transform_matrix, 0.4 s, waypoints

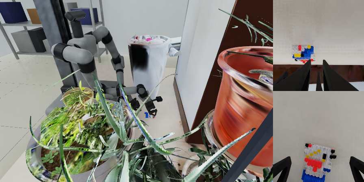R 485 -19 65, 38 20 -90, 35 -94 -6, 90. L 378 1 54, 62 16 -77, -20 98 5, 19. Camera 430 -843 818, -8 82 -56, 100 10 0
right matrix: 0.857 0.349 0.379 0.485 0.292 -0.935 0.199 -0.019 0.424 -0.060 -0.904 0.065; gripper: 0.090
left matrix: -0.761 -0.203 0.616 0.378 -0.129 0.978 0.164 0.001 -0.636 0.046 -0.771 0.054; gripper: 0.019

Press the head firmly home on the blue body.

right matrix: 0.858 0.353 0.374 0.483 0.292 -0.933 0.210 -0.017 0.423 -0.071 -0.904 0.066
left matrix: -0.762 -0.214 0.611 0.377 -0.137 0.976 0.171 0.003 -0.633 0.046 -0.773 0.055; gripper: 0.020
